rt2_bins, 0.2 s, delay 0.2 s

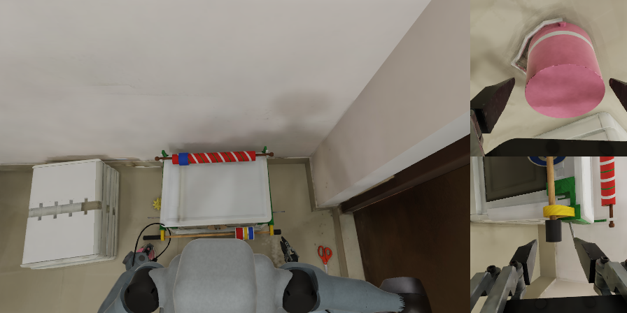R 158 -263 289, 87 35 -35, 37 1 93, 45. L 99 439 54, 14 22 -96, -84 54 0, 100. Camera 65 -25 1568, 37 -1 -93, 0 -100 2

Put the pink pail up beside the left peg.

0 128 128 128 128 128 128 139 128 128 128 128 129 128 104
